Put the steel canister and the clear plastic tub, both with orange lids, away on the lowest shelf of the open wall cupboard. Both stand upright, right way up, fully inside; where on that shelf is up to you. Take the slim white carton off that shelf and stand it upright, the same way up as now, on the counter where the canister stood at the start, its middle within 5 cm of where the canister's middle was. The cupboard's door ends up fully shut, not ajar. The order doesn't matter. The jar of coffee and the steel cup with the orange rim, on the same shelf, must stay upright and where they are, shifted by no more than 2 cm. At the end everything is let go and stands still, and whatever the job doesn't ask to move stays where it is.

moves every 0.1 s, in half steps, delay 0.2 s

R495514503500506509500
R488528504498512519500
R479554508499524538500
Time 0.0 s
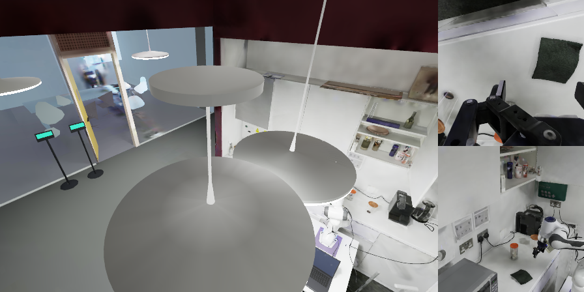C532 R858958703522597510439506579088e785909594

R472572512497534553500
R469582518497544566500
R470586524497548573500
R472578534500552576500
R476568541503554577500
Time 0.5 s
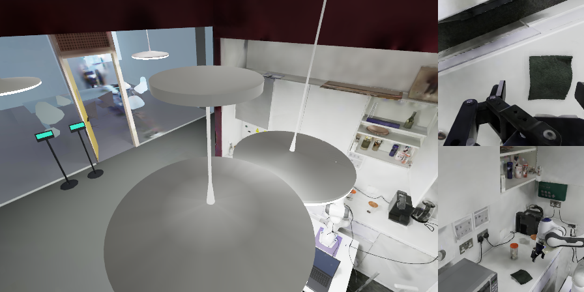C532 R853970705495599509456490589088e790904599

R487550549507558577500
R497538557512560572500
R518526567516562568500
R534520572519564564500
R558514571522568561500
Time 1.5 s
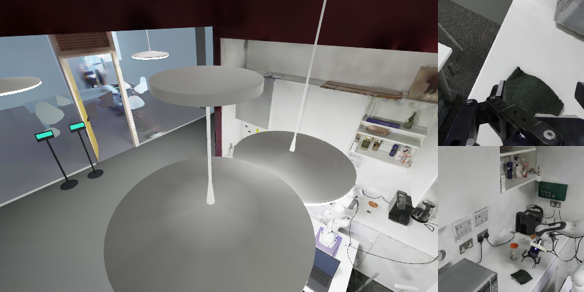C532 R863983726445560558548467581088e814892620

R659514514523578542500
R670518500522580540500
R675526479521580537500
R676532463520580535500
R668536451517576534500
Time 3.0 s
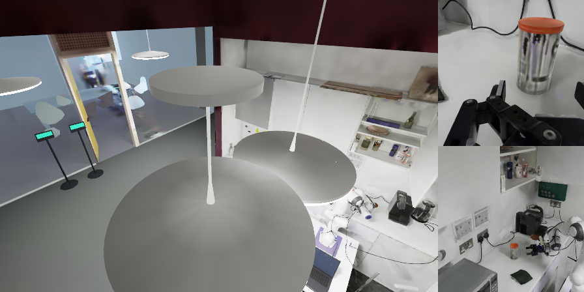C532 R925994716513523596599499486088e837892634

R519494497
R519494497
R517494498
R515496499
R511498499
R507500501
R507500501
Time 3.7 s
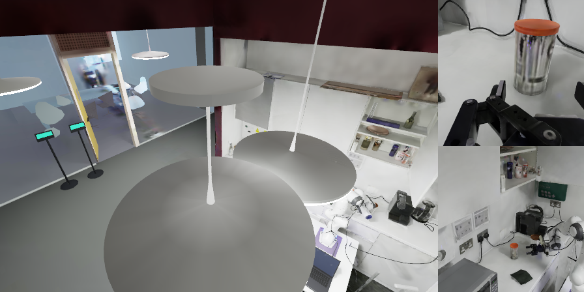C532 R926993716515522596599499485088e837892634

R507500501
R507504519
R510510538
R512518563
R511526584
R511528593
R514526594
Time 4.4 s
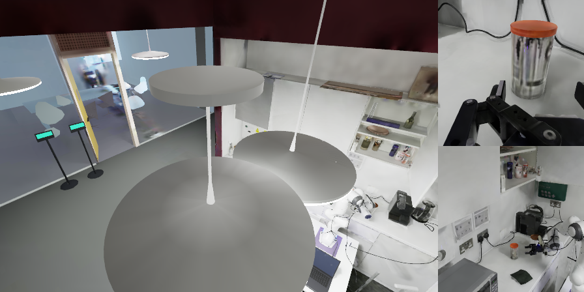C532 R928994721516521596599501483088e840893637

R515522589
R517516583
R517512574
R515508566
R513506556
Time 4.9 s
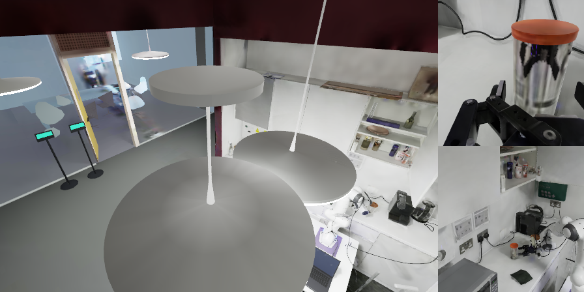C532 R930997736515522596599501484088e845895645

R510506546
R507504532
R504504521
R502502513
R500502509
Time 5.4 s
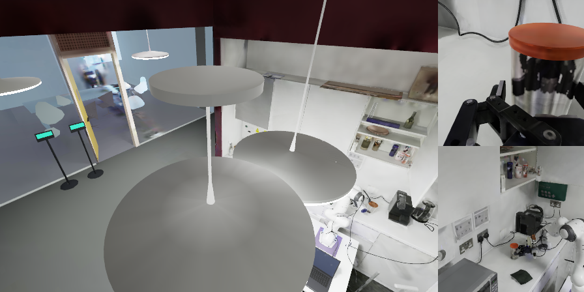C532 R931998743515522596599501485088e847896648

R500500509
R500500509
R500500509
R500502509
R500502509497502499460
R497502508497500499460
R497500508499500498460
R496500506499500498460
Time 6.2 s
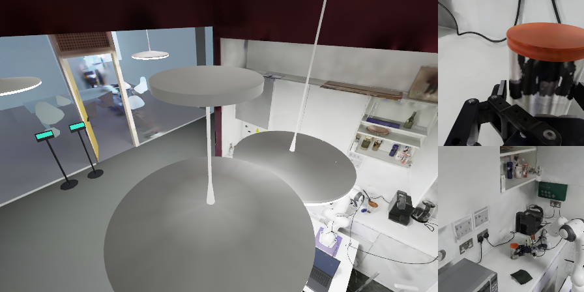C532 R932998743515523596599501484075e847897649

R498500505499500498460
R498500505499500498460
R498480505499500498460
R497460504
R494418501
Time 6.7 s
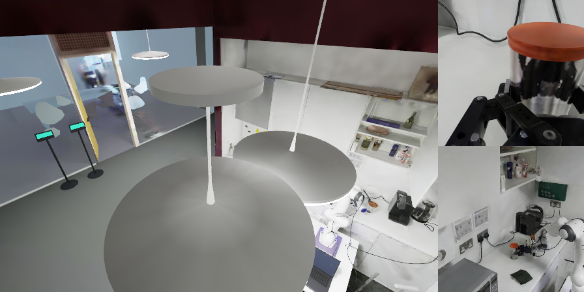C532 R932998744515523596599501484073e846896648

R487380497
R479338486
R471310474
R463300458503500501490
R455300446
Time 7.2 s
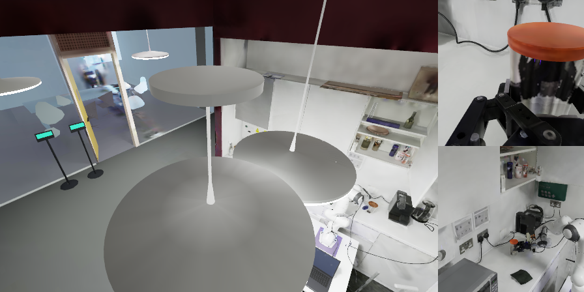C532 R933982743516523596599500483073e839894641

R444310434503504501490
R437320424
R435326419503504501490
R435328416
R440330421503504501490
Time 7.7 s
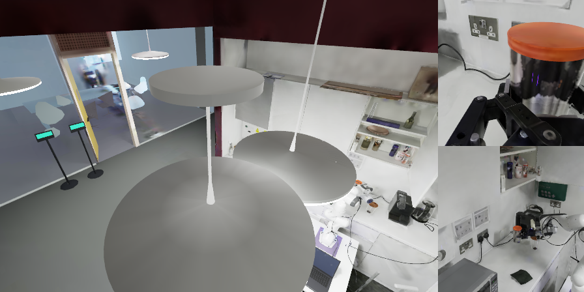C532 R930946735519522596598499481073e820891624

R443332423503506501490
R450334431501508502490
R457332437501508502490
R466326446500510500490
R474324453498510501490
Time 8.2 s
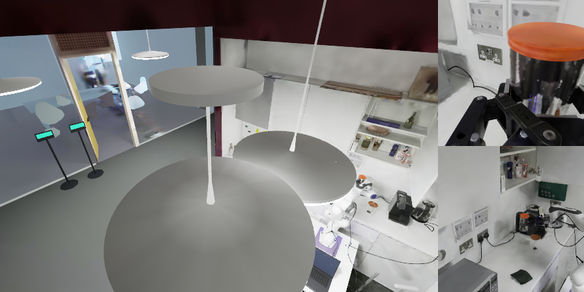C532 R922914722522519596597500477073e803895611

R480324461498512501490
R485326465499512503490
R488326472497512504490
R493326477497512504490
R498326483497512504490
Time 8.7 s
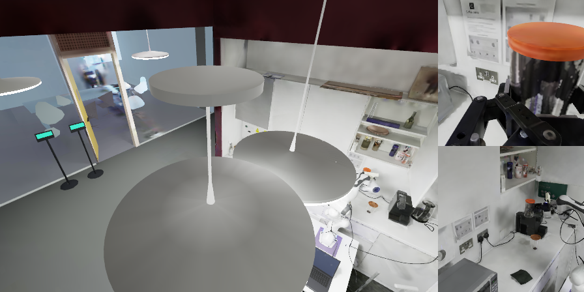C532 R919880714531517594595499469073e795898609

R507324487496512504490
R515326495496514504490
R523324497494516505490
R532328511494516505490
R539330520494516505490
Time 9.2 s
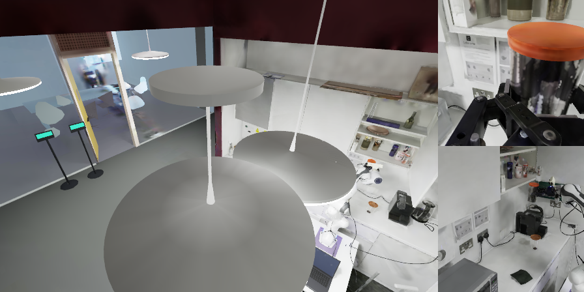C532 R917847710539516591592499461073e797896615

R554356545496514504490
R568380564496512504490
R580420587496510504490
R587448602495508503490
R588476608495506503490
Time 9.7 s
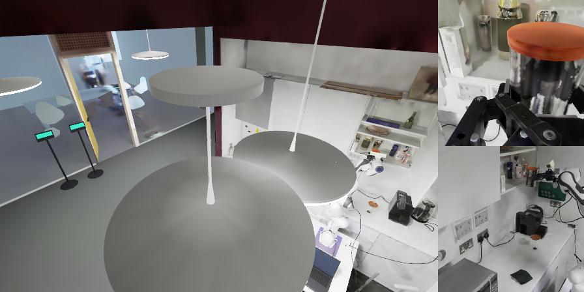C532 R922821717546517587588500453073e811892626

R588490608
R585498607
R582500606
R574500604
R569500602
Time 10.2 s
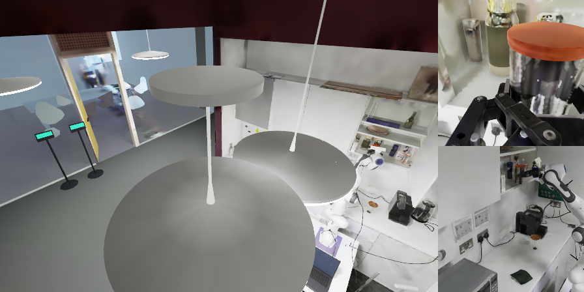C532 R936823738547521586588500452073e830892638

R557500588
R548500574
R536502549
R524504530
R512506514
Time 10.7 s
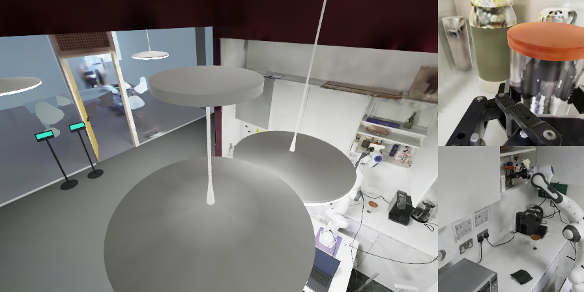C532 R946827754547521586588500452073e844895647

R503508505
R499506503
R496506502
R496506500
R494506501
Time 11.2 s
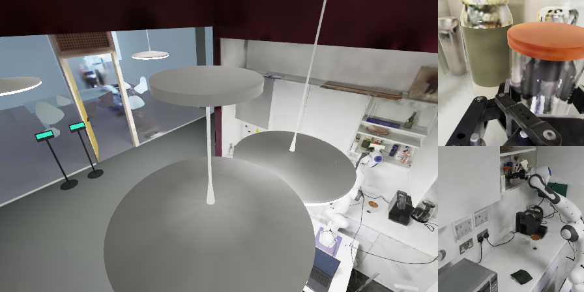C532 R948828756548519586587501451073e846896649

R494506501
R494506501
R494506501
R494506501
R496506500499500498515
R495506498497500499515
R495506498497500499515
R497506499498500501509
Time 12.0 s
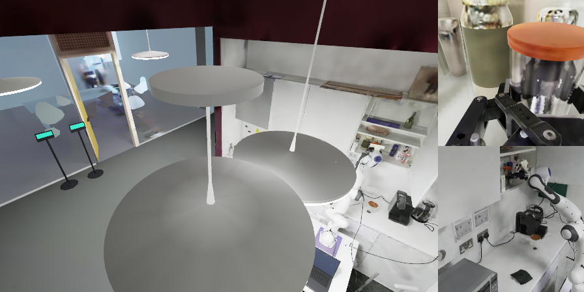C532 R948828756548518586587501451078e846896649

R492506488
R487506478
R478506460
R471506443
R463506418
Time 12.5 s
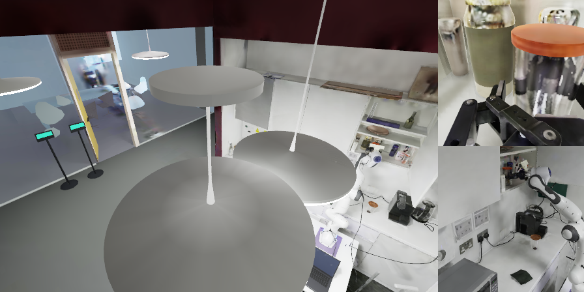C532 R946828756548518586587501451088e842895647

R453506398
R439508378496500500500
R424512366494498501500
R409516387492488502486
R399520414493478504486
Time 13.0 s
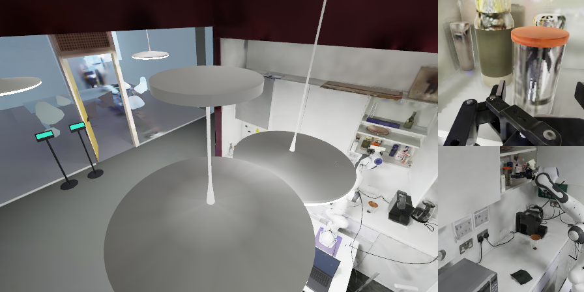C532 R939824740548516586587501451088e831892639

R391522470495462503488
R389520515496448502500
R385518560497436499500
R385512587497428499500
R399506589499434498500
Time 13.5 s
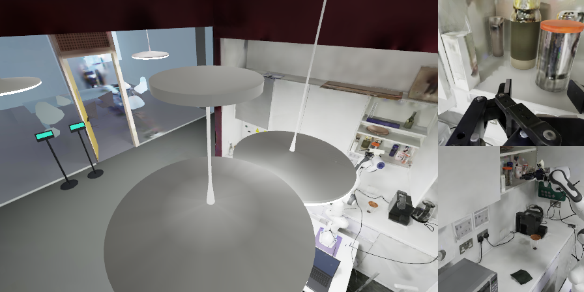C532 R918825734528517594596501471073e820890631

R416496582500440496500
R444490562500454496500
R463488546500464496500
R480486528500478496500
R489486514498486496500
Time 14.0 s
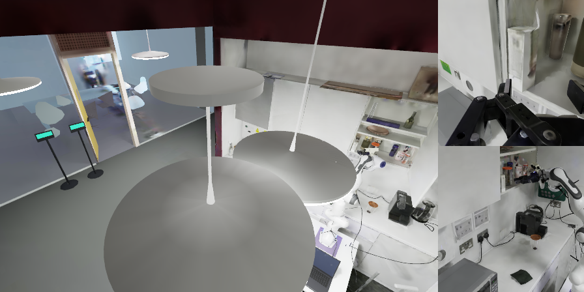C532 R903827747496517598600502504073e824890633

R493488508498490496500
R495490503498492496500
R496492502498492496500
R497494504499492498500
R497496504499492498500
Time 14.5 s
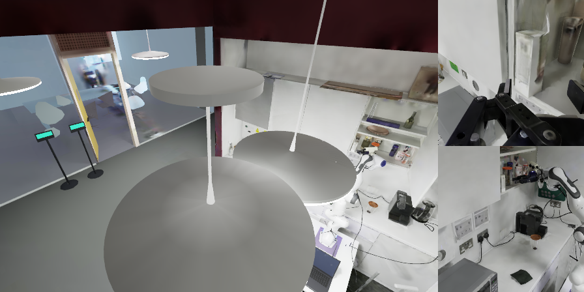C532 R902826748493517598600501507073e827891634

R497496504499492498500
R496498524496492497500
R496498545496492497500
R494500568496494497500
R497502587
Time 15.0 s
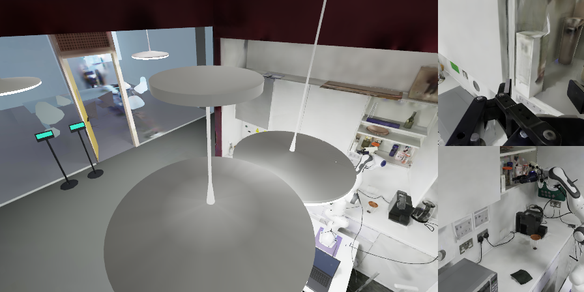C532 R901826750492516598600501508073e828891635

R499502592
R501500591
R502496580
R504494570
R505490555
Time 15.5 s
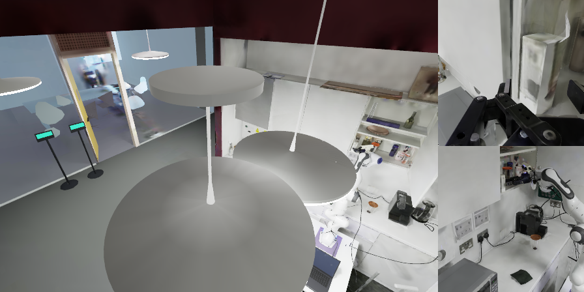C532 R899828764490517598599500510073e832892641

R505490546
R507488532
R508490521
R509490513
R507492510
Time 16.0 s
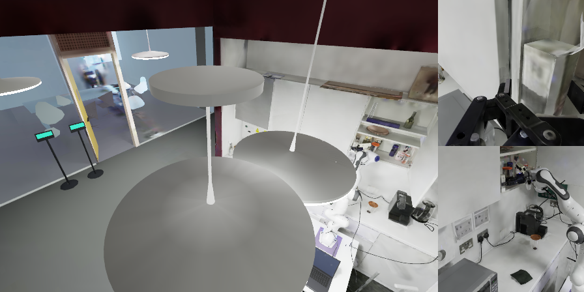C532 R898828771490517598599500511073e836893645

R507492510
R507494510
R507494510
R507496510
R506496508
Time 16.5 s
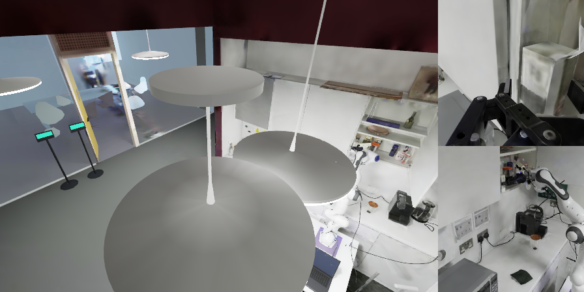C532 R899827771490517598599500510073e836893646

R506496508
R504496509
R504496509
R506496508
R506496508
R504496509
R506496508
R506496508
R504496513498500501460
R505496518498500501460
R504496516498500501460
R505496515498500501460
R506496513498502501460
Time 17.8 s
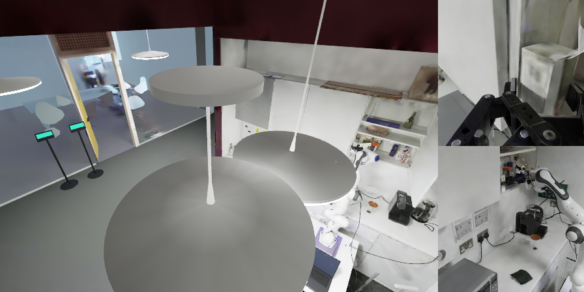C532 R898828772489517598599500511055e837893646

R505496511498502501460
R505496511498502501460
R505496511
R506482504
R508468494
R510466466
R513472442
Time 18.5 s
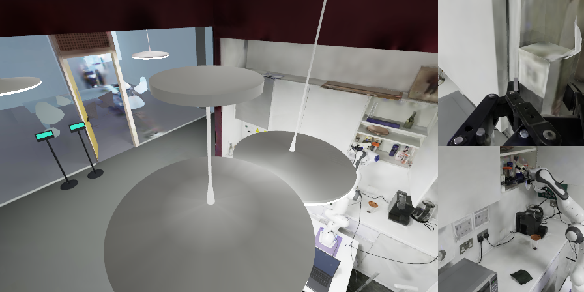C532 R898826772490516598599500510055e837893646

R519484399
R518490366
R512494337
R508502324
R501528338
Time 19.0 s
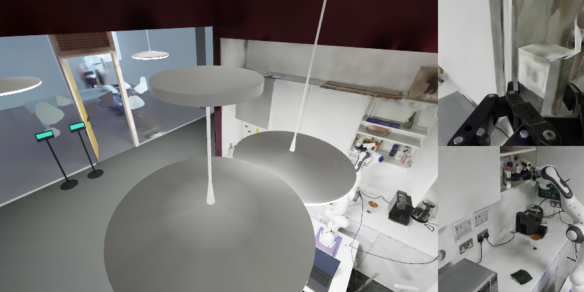C532 R903821756492516598600501508055e835892641

R500552357497498499490
R497596396497500499490
R495630424496502500490
R492664448496502500490
R491680460498506501490
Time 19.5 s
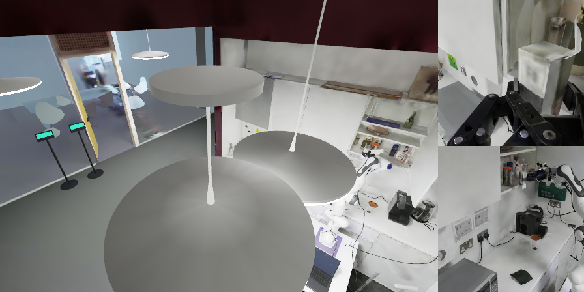C532 R907829731495518598600500506055e823891629

R492688466500508500490
R491690469500510500490
R491688473501510497490
R493684477501512497490
R495680482501512497490
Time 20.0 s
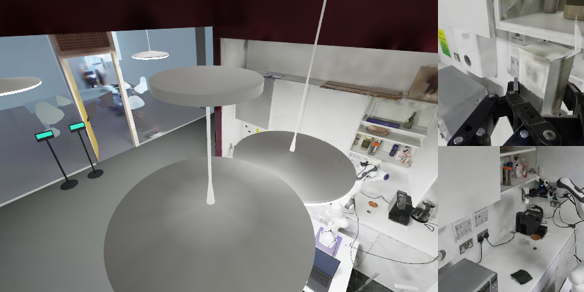C532 R910862726499520598600501501055e808893620

R500676487501512497490
R505672493501512497490
R511668499501512497490
R516664505501512497490
R520660512501512497490
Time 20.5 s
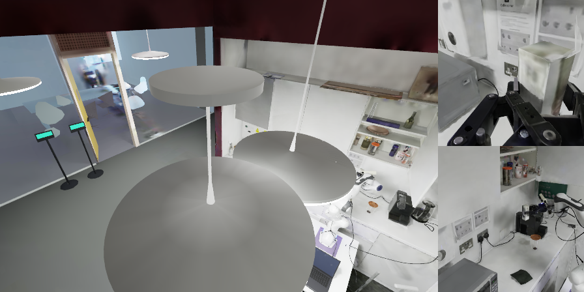C532 R913897725507521597600502492055e799895615

R524656521500512496490
R529652530502512495490
R536650540502512495490
R542650548501512497490
R548650556501510497490
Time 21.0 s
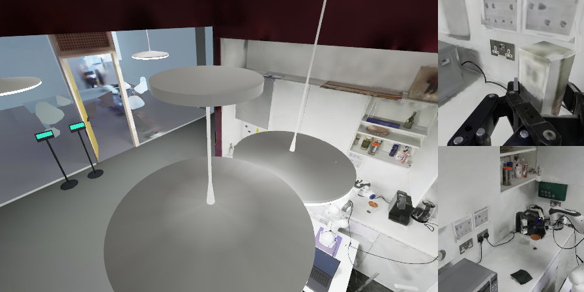C532 R917930727517521596599501483055e802894617

R556646563501510497490
R561646568500510496490
R565644572500512496490
R561636568500510496490
R556626563500508496490
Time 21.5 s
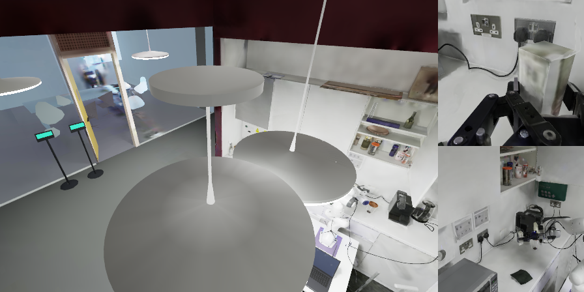C532 R924961734525522594597502474055e817891627

R550610555502504495490
R545598549504502496490
R538576539506500495490
R533560535508498494490
R529538530508498494490
